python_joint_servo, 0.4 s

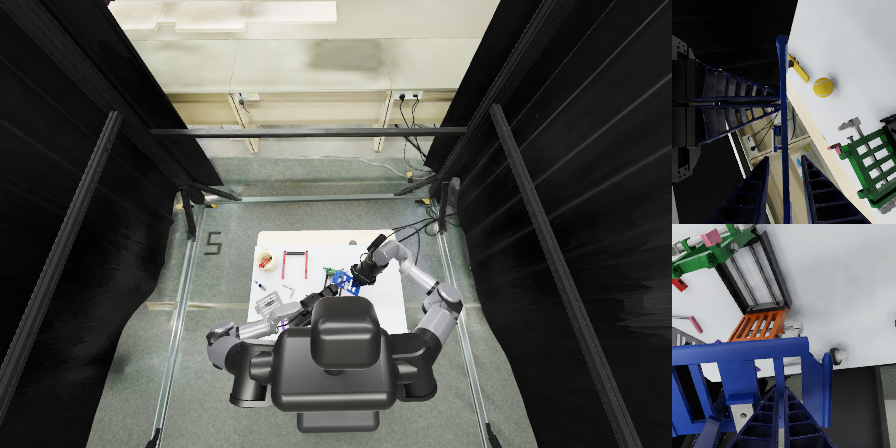R joints -49 -48 47 -91 -91 79 -23, 298 -95 193, -22 42 -88, -49 -83 -28, 7. L joints -19 44 -64 -120 -20 29 134, 305 -43 208, 53 -71 -46, -21 41 -88, 27. Camera 40 -1 1440, 42 -1 -91, -2 -100 1
right.servo_j([-0.850, -0.841, 0.818, -1.581, -1.583, 1.385, -0.400])
right.gripper.move(0.007)
left.servo_j([-0.330, 0.767, -1.122, -2.097, -0.347, 0.499, 2.336])
left.gripper.move(0.027)

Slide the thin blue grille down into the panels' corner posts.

right.gripper.move(0.000)
left.servo_j([-0.331, 0.767, -1.122, -2.096, -0.347, 0.497, 2.336])
left.gripper.move(0.000)
